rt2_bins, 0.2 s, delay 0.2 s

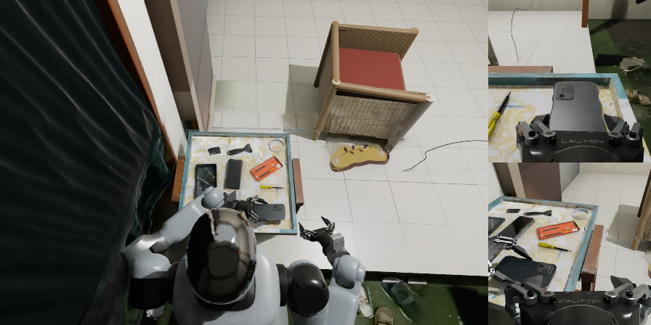R 295 -315 169, 78 23 -58, 27 -96 -2, 101. L 373 -145 41, 2 -83 -56, -100 -1 -1, 83. Camera -92 -42 1332, 49 1 -87, 2 -100 0

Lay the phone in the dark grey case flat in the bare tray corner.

0 128 128 128 128 128 128 0 127 127 121 128 128 128 150
